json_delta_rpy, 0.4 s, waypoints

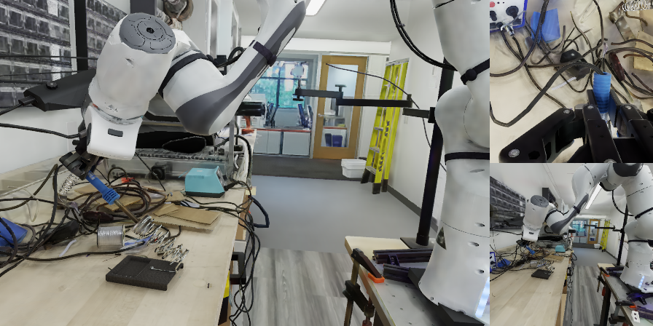R 721 -39 206, 54 -49 -68, -38 -87 32, 17. Camera 381 574 371, 5 -98 -21, -100 -6 5

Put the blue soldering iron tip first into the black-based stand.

{"arm": {"position": {"x": -14.1, "y": 0.9, "z": -6.6}, "rotation": {"roll": -0.2, "pitch": -0.1, "yaw": 0.2}, "grip": 0.00}}
